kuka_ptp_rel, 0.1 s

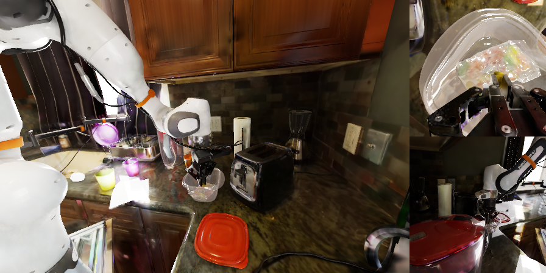R joints 42 1 -36 -141 1 142 -84, 470 48 63, -2 0 -100, -100 4 2, 12. Camera 222 -421 426, 48 83 -29, 85 -52 -7

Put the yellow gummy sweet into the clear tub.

PTP_REL {A1 -0.01, A2 -0.09, A3 0.00, A4 -0.12, A5 0.00, A6 0.19, A7 0.14}
GRIP(29.0)
